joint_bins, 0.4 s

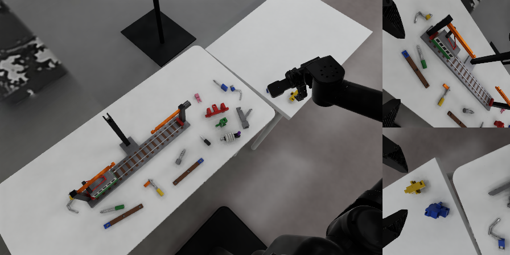R joints 104 -82 -83 -101 10 32 65, 338 -684 186, 8 -34 -94, 91 -35 21, 63. L joints 47 70 46 -145 60 55 -17, 375 260 263, 52 -45 -73, -76 -64 -14, 84. Camera 242 6 1053, 28 -27 -92, -69 -72 0

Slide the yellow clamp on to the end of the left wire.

140 114 142 153 154 104 115 190 118 112 109 128 150 114 161 255
